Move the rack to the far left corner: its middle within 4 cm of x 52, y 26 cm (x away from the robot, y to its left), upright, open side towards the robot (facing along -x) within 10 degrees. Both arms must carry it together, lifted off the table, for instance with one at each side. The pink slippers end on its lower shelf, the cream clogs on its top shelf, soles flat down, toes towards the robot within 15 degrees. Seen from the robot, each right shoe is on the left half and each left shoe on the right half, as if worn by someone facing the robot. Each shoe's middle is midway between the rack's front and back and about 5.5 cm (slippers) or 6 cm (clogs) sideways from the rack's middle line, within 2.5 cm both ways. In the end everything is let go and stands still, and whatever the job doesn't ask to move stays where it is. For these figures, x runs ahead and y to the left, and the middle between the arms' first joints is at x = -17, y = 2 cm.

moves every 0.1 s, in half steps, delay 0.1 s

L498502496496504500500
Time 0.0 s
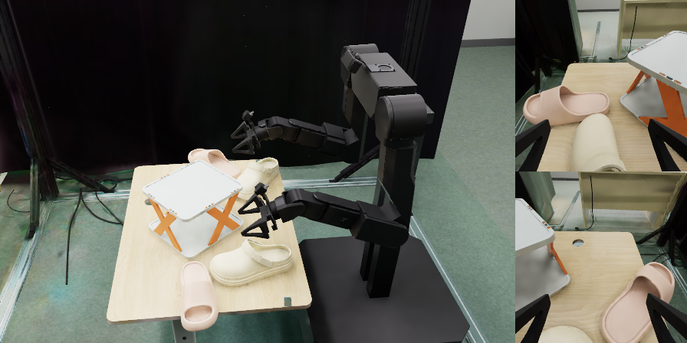C535 R480732639408537491490498599099e596741661 L492729520407535488488502599099e609741521

L495504491490510501500
L490510477478522500500
L486520466468532499500
L479522451460538498500
L475524453456542497500
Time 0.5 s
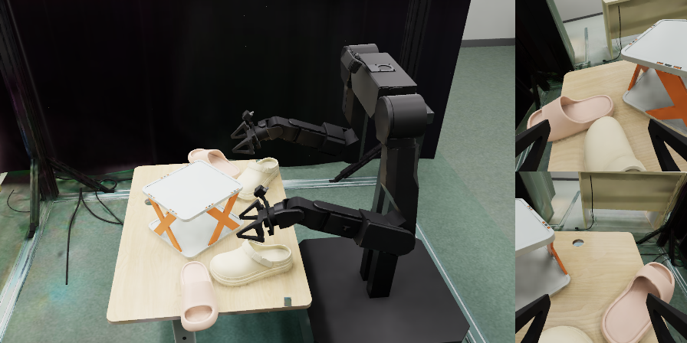C535 R480732639408537491490498599099e596741661 L490731517406533501507519598099e610736508

L471520449454544499500
L474526447454544499500
L472526445454542499500
L474528447456542497500
L473524449454542497500
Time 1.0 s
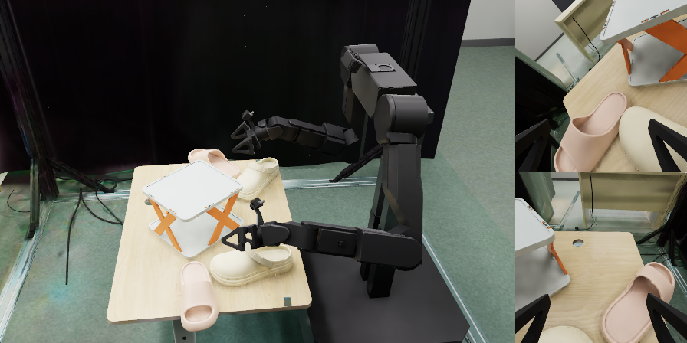C535 R480732639408537491490498599099e596741661 L484735509411537527545555570099e602718480

L474524445454542497500
L474522447456542499500
L474522445456542497500
L476522447456542497500
L474520445456540499500
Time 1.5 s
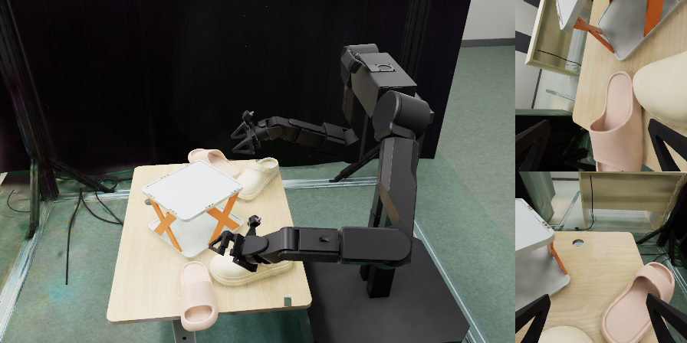C535 R480732639408537491490498599099e596741661 L479741499427552545564575517099e587700467

L478522447458542497500
L478524447458542497500
L476520443456540499500
L478522443456540497500
L478522447458540497500
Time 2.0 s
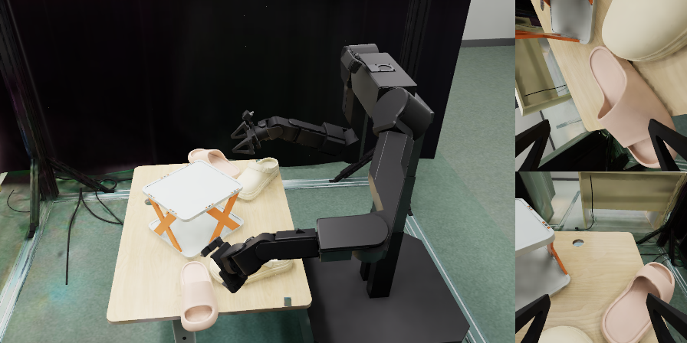C535 R480732639408537491490498599099e596741661 L473746488447571547557571458099e572687464

L475522449458540499500
L478522461464536498500
L480520466468532497500
L487514470476520497500
L490506479486508498500
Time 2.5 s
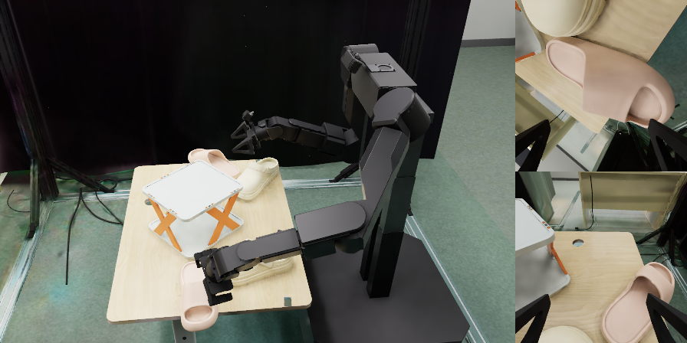C535 R480732639408537491490498599099e596741661 L468750478461585536534549420099e560681468

L497504490494506499500
L496500496
L496498500
L496496502
L496496502
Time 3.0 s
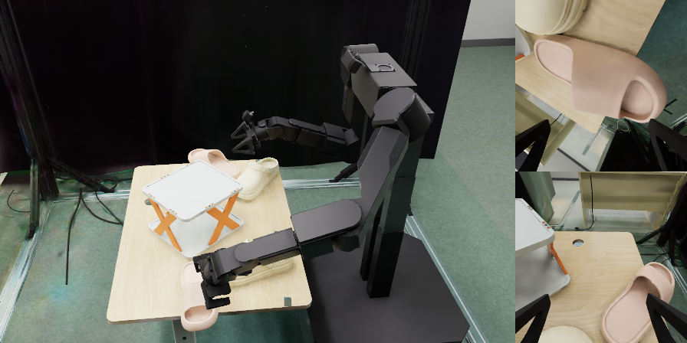C535 R480732639408537491490498599099e596741661 L468751476463587533532546417099e558680469

L496496502
L496498504
L498500502
hold
hold
hold
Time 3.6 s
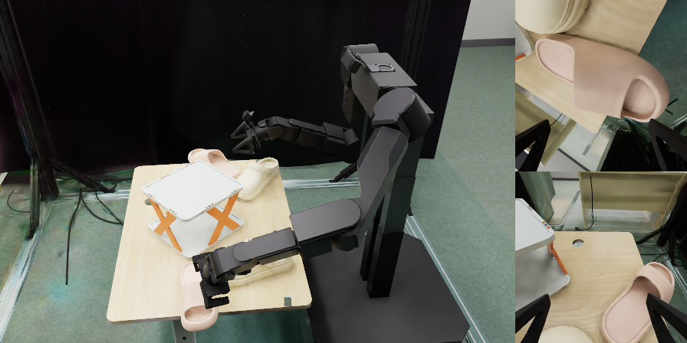C535 R480732639408537491490498599099e596741661 L467751476463587534532546417099e557680469

hold
L498508504
L495516508
L488536517
L483550522
L484560520
L488558515
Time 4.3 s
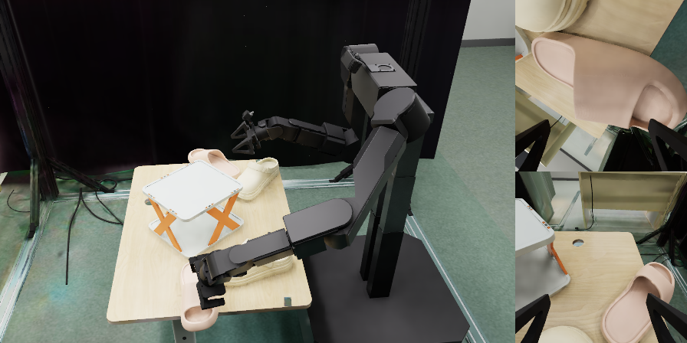C535 R480732639408537491490498599099e596741661 L464757480462586535530547417099e553683473

L496546502498494496500
L500534496498494498500
L503518494
L507514495
L506510499
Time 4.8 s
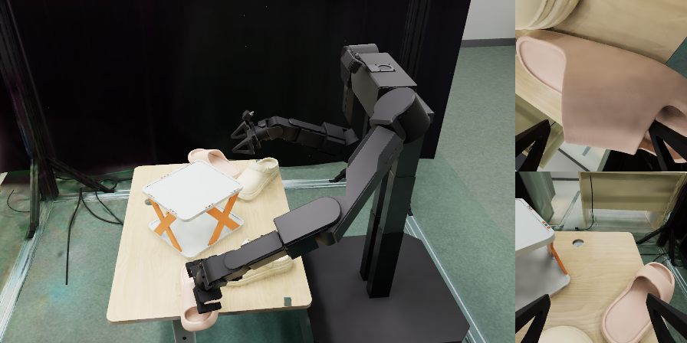C535 R480732639408537491490498599099e596741661 L461763482462586534532547417099e548686479

L506510499
L506510501
L506510501
L504506500
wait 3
L502502500500500500460
L502502500500500500460
L502502500500502498460
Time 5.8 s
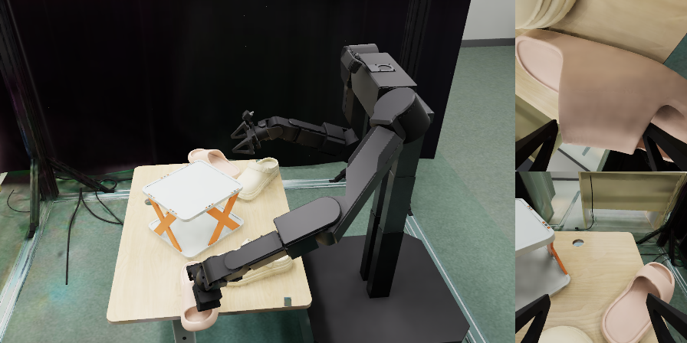C535 R480732639408537491490498599099e596741661 L461764482462586533532546417078e548686479

L504502500500500498460
L500502500498498500460
L502500500500500500460
L502500498500502500460
L502494498
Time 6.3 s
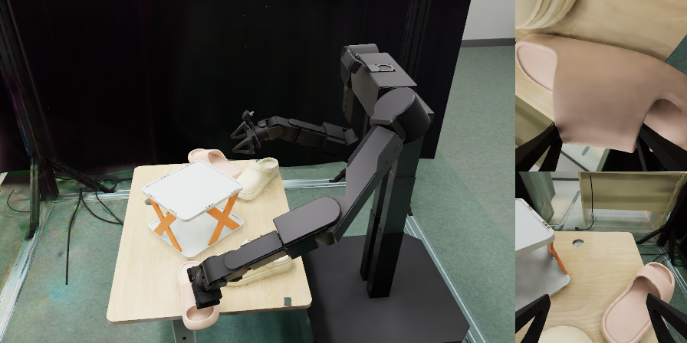C535 R480732639408537491490498599099e596741661 L461764482462586533532546417069e548686479

L502486496
L500468502
L498450500
L496450500
L494458501
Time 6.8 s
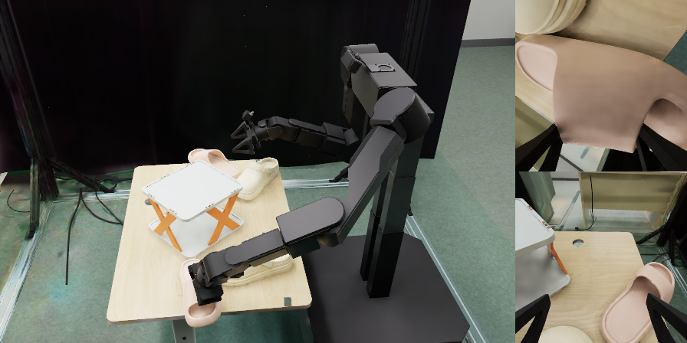C535 R480732639408537491490498599099e596741661 L463761482464588532533544417069e550685477

L489468505
L487474505
L488476499
L488478499
L488478499
L488478499
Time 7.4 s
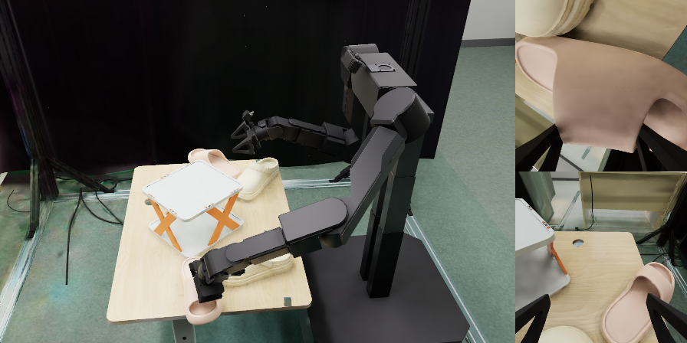C535 R480732639408537491490498599099e596741661 L463759483465588533532544416069e551684475

L490480497
L492486497
L498496500
hold
hold
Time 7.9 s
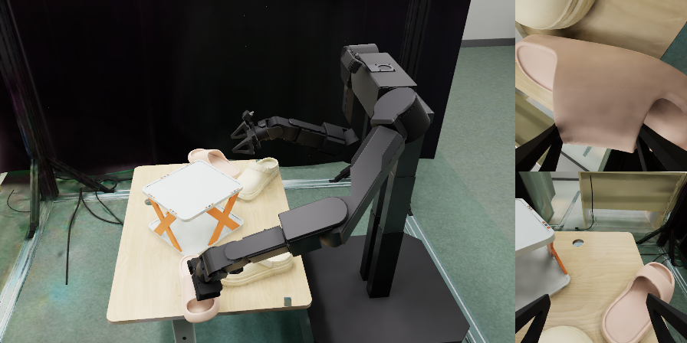C535 R480732639408537491490498599099e596741661 L462756482463587533532545417069e551683474

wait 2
L500496496500496500490
L501492492500492500490
L519484488502480504490
L536480486501468508490
L571480494501460510490
L594492506505452509490
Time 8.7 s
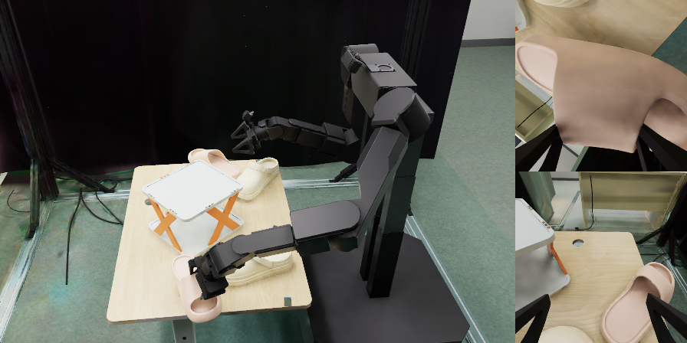C535 R480732639408537491490498599099e596741661 L465751477452585522549547426069e560682468

L606488526505454509490
L599482531505454511490
L605484534505454509490
L616492529506452503490
L624504529506450499490
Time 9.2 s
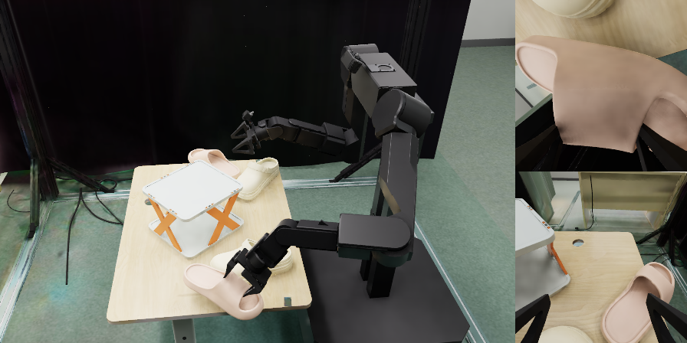C535 R480732639408537491490498599099e596741661 L492750477443582496577552462069e588689461

L624506529506450499490
L618516539506450497490
L619526549509450495490
L604530558509456495490
L594530558505462492490
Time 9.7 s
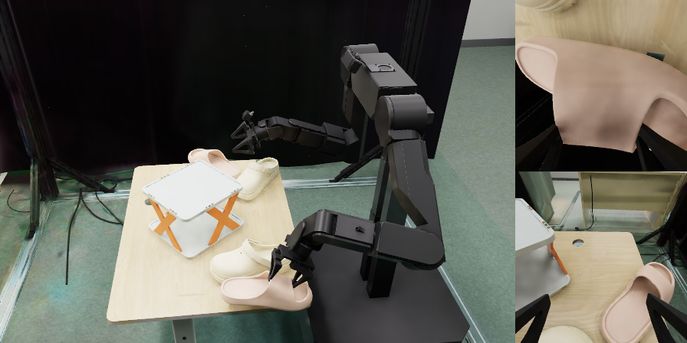C535 R480732639408537491490498599099e596741661 L524753482456585472588547504069e612708471

L562530559506476497490e550550562
L543534553504486498490e537520532
L532534522497498494490
L518538518
L513532509
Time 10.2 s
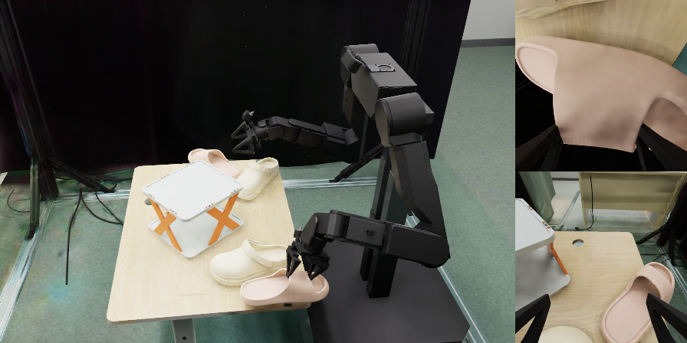C535 R480732639408537491490498599099e596741661 L534759492462586467587546519068e622720483

L515528506
L514522502
L516520502
L514518502
L516516502
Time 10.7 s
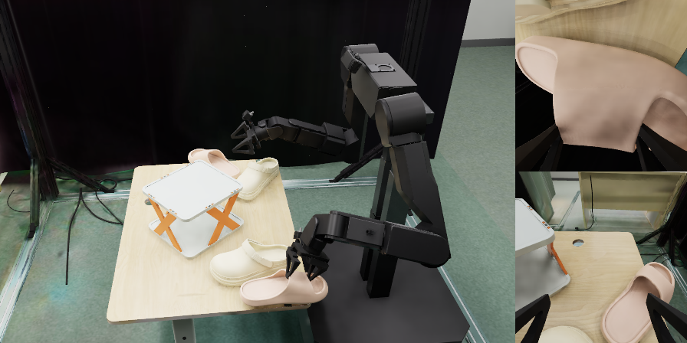C535 R480732639408537491490498599099e596741661 L534761493461586467587546519068e622720483

L514516502
L514516502
L510514501
L506508503
L502502502
hold
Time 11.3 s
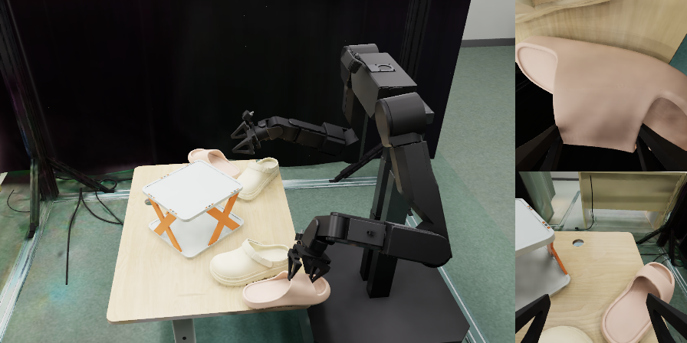C535 R480732639408537491490498599099e596741661 L536763493463587467587545519068e623720484

hold
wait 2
L500500500500500500533
L500500498500498502533
L500500500500500500528
L502502500500500500508
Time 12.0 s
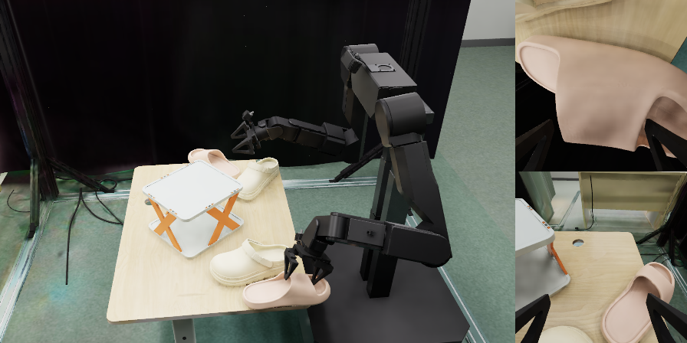C535 R480732639408537491490498599099e596741661 L536763493463587467587545519095e623720484

hold
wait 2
R496500498504496504500 L504492502
R494500495507492509500 L505484507
R489504495516482518494 L508466523
R485510490523474525494 L506448533501502508500
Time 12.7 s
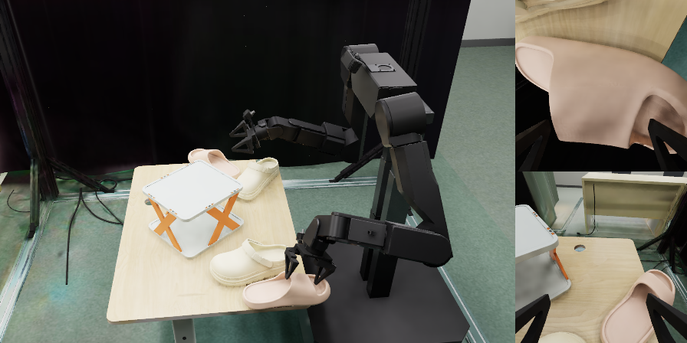C535 R479730638405530488486495599098e595740664 L538762495465588467588543519099e624721485

R483522490529468527489 L486440557500504522495
R479524486533464532493 L480444576497506528495
R475528487535464532489 L460452606498508538487
R471522487535464532493 L448462631499514542490
R467512486535464534489 L444468645503516543487
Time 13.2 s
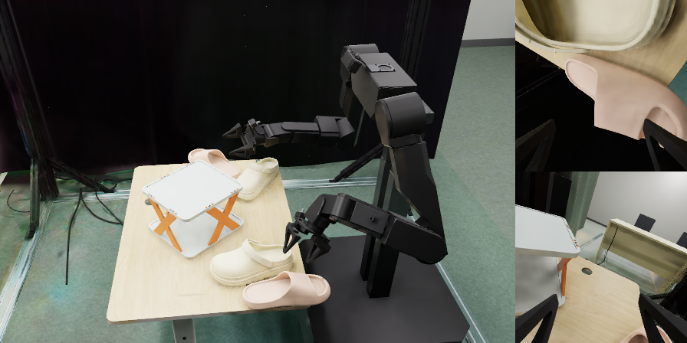C535 R474730633407504463464461585081e590735679 L532750510446575463576563516086e623727494

R467512486532464536493 L441466638499516544492
R467518486532464536489 L439464638499516544487
R467520486533464534493 L437466638501516544491
R467518490533466534491 L435474634499514542490
R467514492534466536495 L437484632496514540494
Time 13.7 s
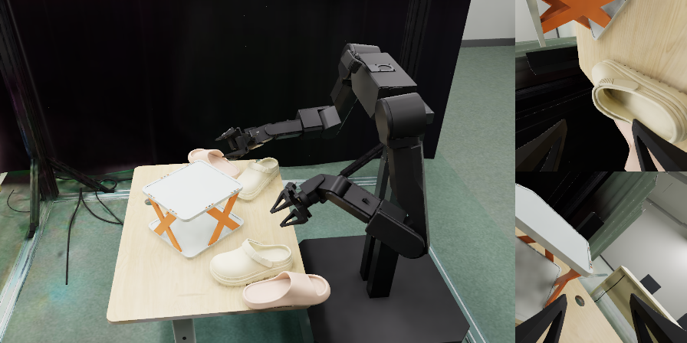C535 R468730627429486431461426555064e574727689 L518741542416544468544589507065e614736507

R467516490534466536500 L436484630496514540495
R465516490532466536500 L438486630494512538500
R465516492533466534500 L443490615494510534500
R462518494533468534500 L446492605495510530500
R466514496529472531500 L461498566492506521500
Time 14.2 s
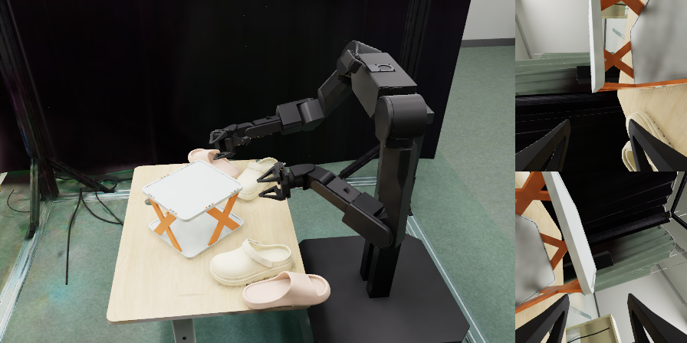C535 R463731622463489408483403519060e554718690 L504734573404508475508600503059e599741522

R468516495525476527500 L471502541495504511500
R479516490518482516500 L484500516495502506500
R483514488509490507500 L489498507
R495510493506494505500 L490492501
R496510498 L490492501
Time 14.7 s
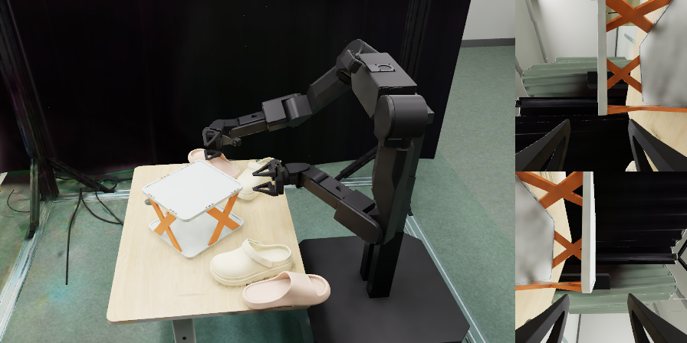C535 R458732622480499402501400501060e541712686 L501735580403501477501600500059e593741527

R500504496 L492492501
R499502494 L494494501
R499500494
R499502494
R498500496
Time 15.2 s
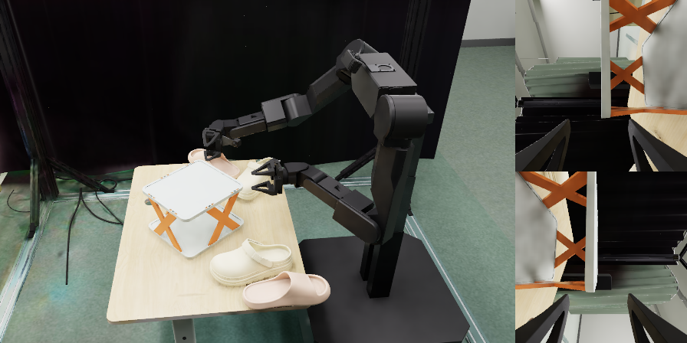C535 R458733622481500402501400500060e540711686 L500733580403500477500600500059e592741527

hold
hold
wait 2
R499500490 L492500497
R498500482 L485500494
R492500461 L463500488
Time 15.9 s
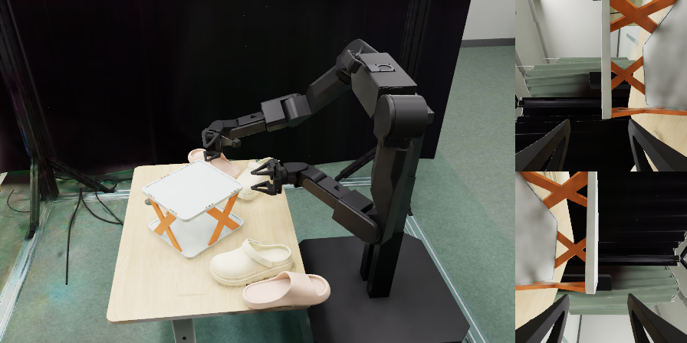C535 R457733621481500402501400500060e539711685 L499733580403499477500600499059e591741527

R489498449 L448500482
R489498438 L438500477
R488502440 L436500475
R489512449 L444510480
R491516455 L450518480
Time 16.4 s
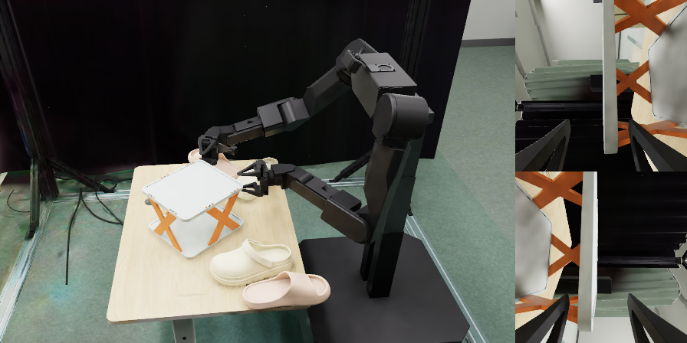C535 R455733607482500402502400500060e536712678 L487733578402499479499600499059e583739526

R493516471 L465520486
R496512483 L477516487
R496508498 L489508493
R496502502 L495502493
L496500496
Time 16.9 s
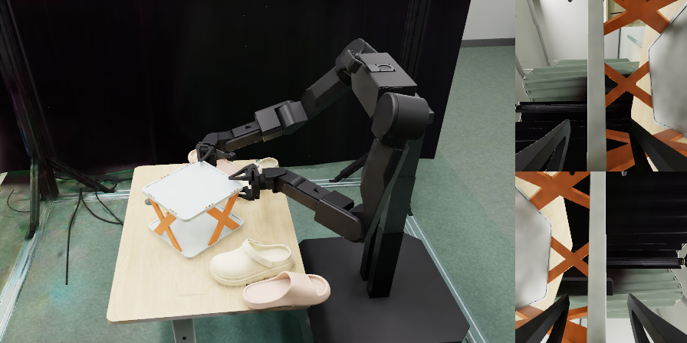C535 R454736601482500402501400500060e533713673 L480736576402499478500600498059e578738527

L496500496
L496500496
L497500494
L498500496
hold
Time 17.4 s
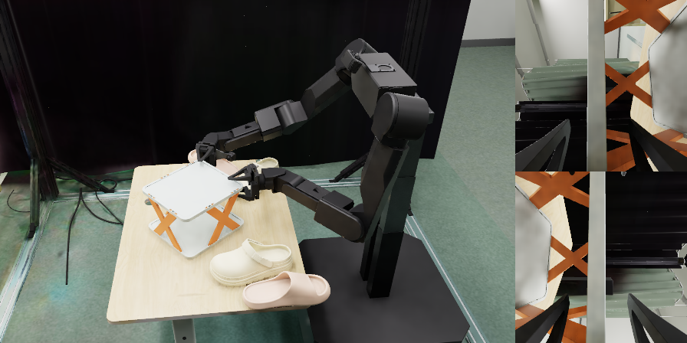C535 R453735601481500402501400500060e533713673 L480736576402500478500600499059e578738527

hold
hold
R500502500500500500460 L500500500502500500460
R500500500500500500460 L500500500502500500460
R500500500500500498460 L500502500500500500460
R500500500500500500475 L500502500500500500478
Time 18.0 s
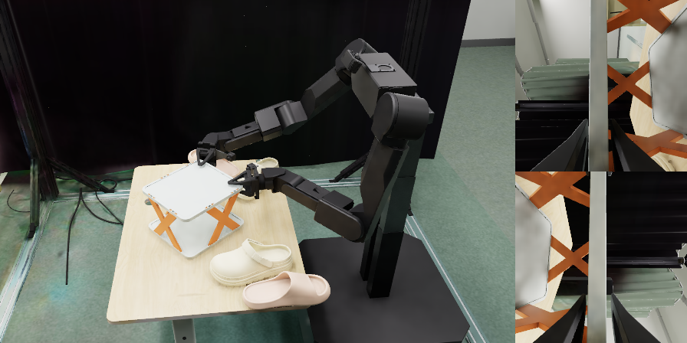C535 R453736601481500402501400500018e533713673 L480736576403500478500600500017e578738527

R502498500500500502489 L502500500500500500490
R502498500500500500489 L502500500500500500490
R502500502500500500489 L502500500500500500490
R500492502 L502492500
R502486502 L500484500
R502464498 L500466500
R502446498 L502448502
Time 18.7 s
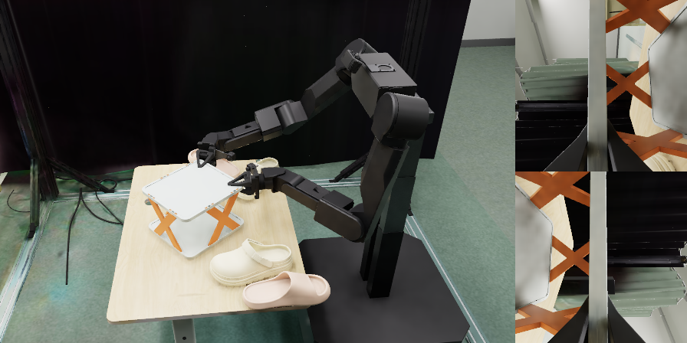C535 R453735601481501402498400499012e533713673 L480735575403501478501600500012e578738527

R502444498497498506490 L500448502
R500452500497498506490 L498458502
R500470500 L498472500
R500476500 L496480502
R498480500 L496484502
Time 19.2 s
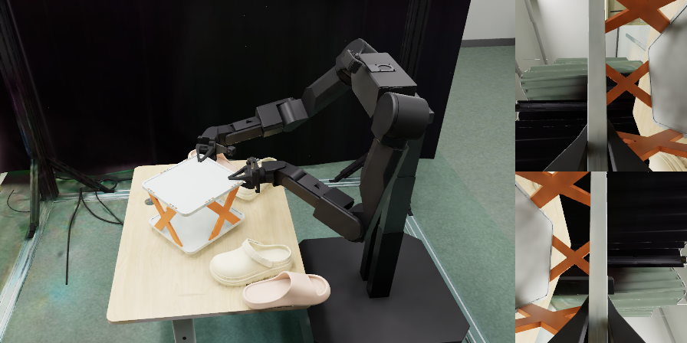C535 R454729601481502402499400499012e534712676 L480729575403501477501600500012e578738527

R498482500 L496484502
R498482500 L496484500
R498482500 L496484502
R498484500 L498486500
R500490500 L498490500
R500496502 L500496500
R498500504
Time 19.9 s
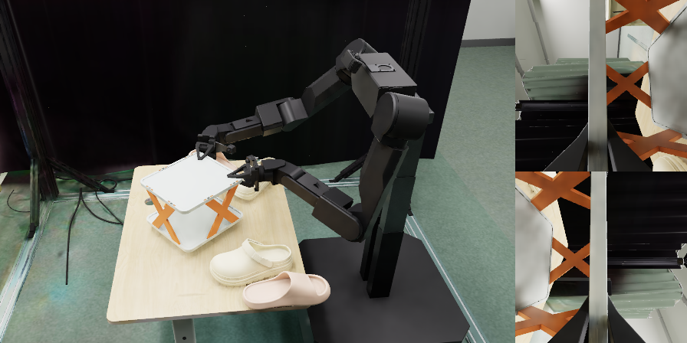C535 R454727601482500402500400499012e534711677 L480727575403500477500600500012e577738527

R498500504
hold
R498502504
hold
hold
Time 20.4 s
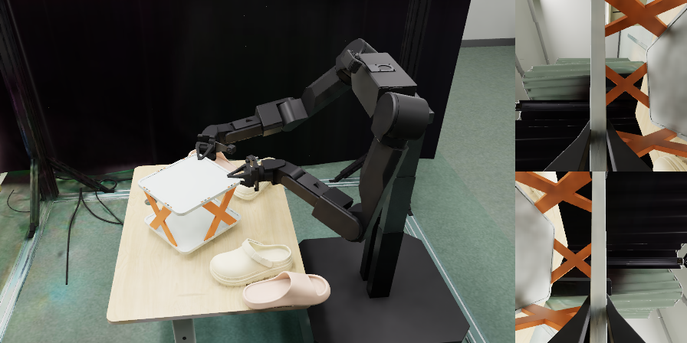C535 R454727601482500402500400500012e534712676 L480727575403500477500600500012e577737526

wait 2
R499496494500504500490 L499496490500502500490
R498492486500506500490 L494492479500504500490
R498480462500512502490 L487480450500512500490
R498474443500516502490 L480472425500516500490
R498460421498520504490 L477460399498518504490
R496456411498522502490 L472454388498522504490
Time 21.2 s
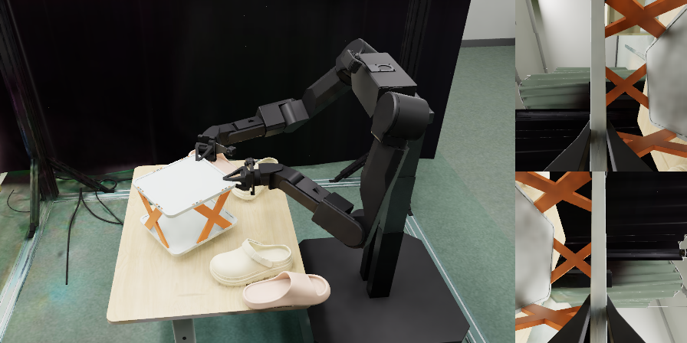C535 R452724594471501404499400499012e535713675 L476724566401502489502600501012e576734515

R498452405498522504490 L470452384498522504490
R498452407498522504490 L470454386498520504490
R502464404498524504490 L470468386498522504490
R507474400500526504490 L471478382498522504490
R515500395500526500490 L473504374496522500490
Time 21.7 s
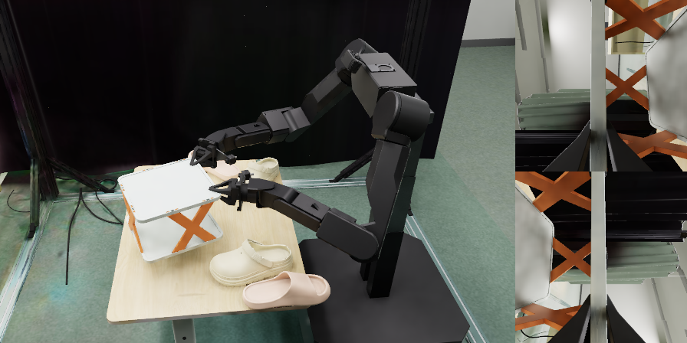C535 R451714571450500413501400500012e534717663 L467714539401500512500600501012e578721489

R520518392498526500490 L476522371496524498490
R524532386498526498490 L476534365496524498490
R525540382500528496490 L475540362498522496490
R521540398500522496490 L475544379498516496490
R518542411500518496490 L477544395498512496490
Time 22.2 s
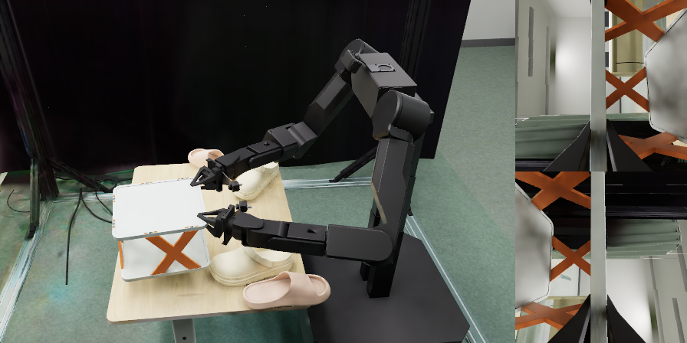C535 R453717545429499430502400500012e536723641 L462717510408499539499600500012e581709474

R514546443500510496490 L483550430498504496490
R512546463500504498490e495492473 L489552451498498496490
R510546481e491492493 L493552473
R507544487 L492550481502494496490
R505538492 L493544487500494498490
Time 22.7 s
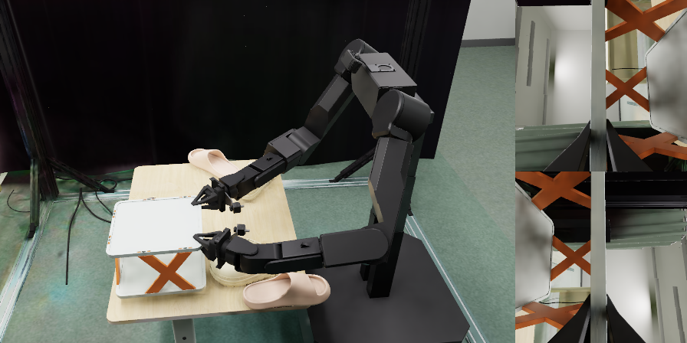C535 R454726536423499436501400501012e536722630 L460726500411500546499600499012e578707474

R507542491 L496546485
R509542491 L496544481
R509538489e493492493 L498542480500496496490
R511528489e488490497 L498532480
R509516487 L498522484
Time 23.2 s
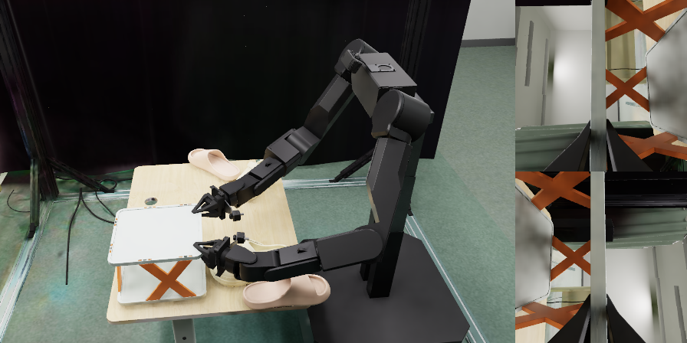C535 R454735536423499436500400501012e536722629 L460734500411500546500600499012e576710478

R507504491 L496510485
R507504491 L496508485
R507502491 L496506485
R509500489 L496506485
R509500489 L496506485
R509500489 L498504486
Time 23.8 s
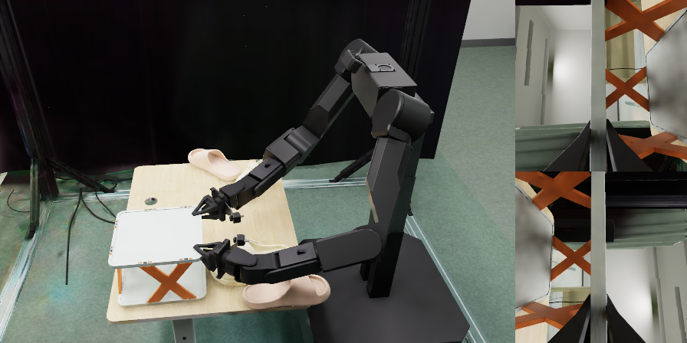C535 R454736536423499436500400501012e535721629 L460736500411500546500600500012e576711478

R509500491 L498504486
R507500493 L497504488
R507500493 L497504490
R507502493 L499502492
R509502493 L499502492
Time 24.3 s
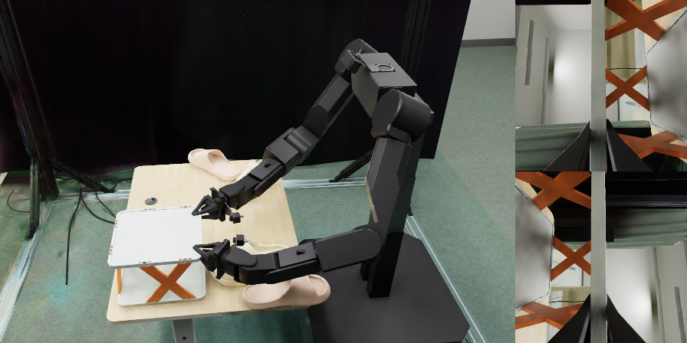C535 R454736536423500436500400500012e534721629 L460736500411500546500600500012e575711479

R507502495 L499502492
R507502495 L499502492
R507502495 L499502492
R507502495 L499502492
R506502497 L499502492
R506502497 L499502492
R507502495 L499502492
R507502495 L499502492
R507502495 L499502492
R506502497 L499502492
R506502497 L499502492
R504500496 L499502492
R507500495500498500534 L499502492500496498535
R507502495500498500534 L499502492500496498535
R500502502500502498527 L504504500500502500527
R493504507500504498508 L507506509500504500507
R493502507 L506506505
R495502506 L505504507
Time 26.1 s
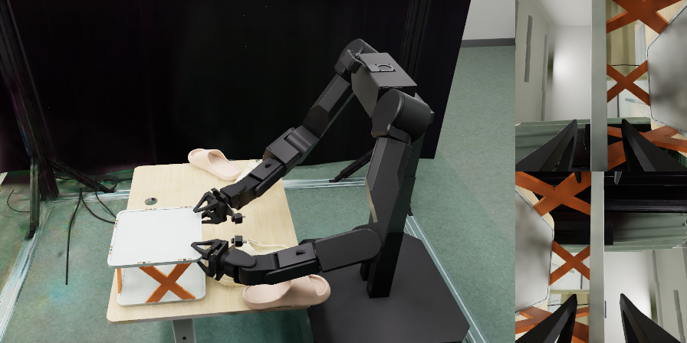C535 R456735534424499435501400500044e534720629 L459736498410500543500600500044e575711478

R495502506 L503504506
R501504510 L508500499
R508506515 L515498494
R531502528500500498508 L536492480500500500508
R545504545500500498508 L556492468500500500508
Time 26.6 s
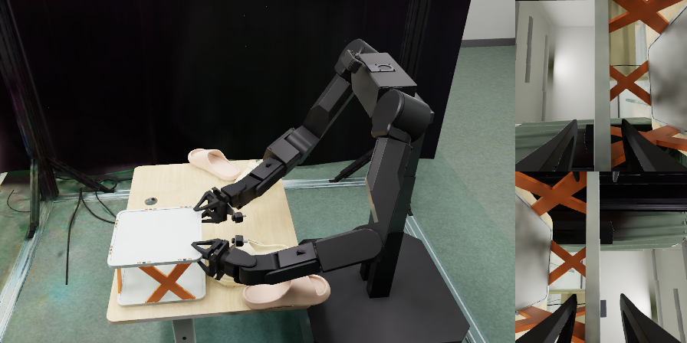C535 R457735535424499435501400500046e535721631 L460735498410499544499600500046e577710477

R555498564500498502514 L572496470495502493514
R561490569500498502510e530522594 L575492478493502491510
R549480586498498504514e527512606 L566486507484508482513
R538478599500494504510 L553494530477512469509
R519484621498498500514 L542486557468518462513
